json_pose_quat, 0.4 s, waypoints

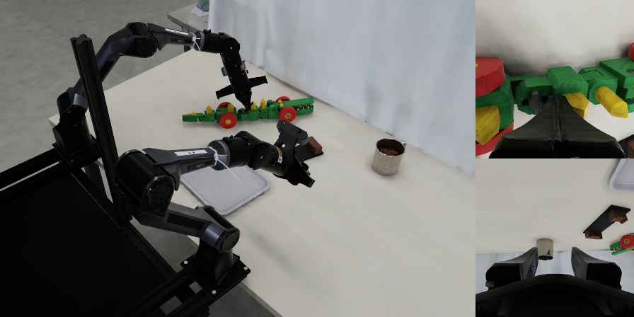R 255 -313 179, 70 -4 -71, 6 100 0, 43. L 473 63 61, 17 -25 -95, 76 -59 28, 0. Camera -424 -796 967, 52 52 -68, 71 -70 0
{"right": {"position": [0.255, -0.313, 0.179], "rotation": [0.379, 0.027, 0.925, -0.009], "gripper": 0.043}, "left": {"position": [0.473, 0.063, 0.061], "rotation": [0.149, 0.890, 0.430, 0.023], "gripper": 0.000}}

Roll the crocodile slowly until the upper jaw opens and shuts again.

{"right": {"gripper": 0.044}, "left": {"position": [0.475, 0.062, 0.062], "rotation": [0.155, 0.889, 0.429, 0.029]}}
